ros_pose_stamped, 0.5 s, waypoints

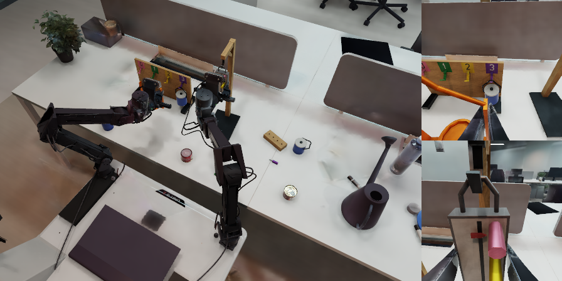R 451 -16 320, 99 11 -2, 11 -99 2, 52. L 343 216 247, 97 12 -22, 12 -99 -1, 4. Camera -399 -448 1189, 53 30 -80, 49 -87 0
right_pose: {position: {x: 0.4505, y: -0.0158, z: 0.3203}, orientation: {x: -0.714, y: -0.048, z: -0.698, w: 0.031}}
right_gripper: {position: 0.0519}
left_pose: {position: {x: 0.3428, y: 0.2157, z: 0.2469}, orientation: {x: -0.780, y: -0.042, z: -0.623, w: 0.042}}
left_gripper: {position: 0.0039}

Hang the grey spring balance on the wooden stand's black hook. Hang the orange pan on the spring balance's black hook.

right_pose: {position: {x: 0.4510, y: -0.0158, z: 0.3198}, orientation: {x: -0.714, y: -0.047, z: -0.698, w: 0.032}}
right_gripper: {position: 0.0704}
left_pose: {position: {x: 0.3428, y: 0.2157, z: 0.2467}, orientation: {x: -0.780, y: -0.042, z: -0.622, w: 0.042}}
left_gripper: {position: 0.0000}
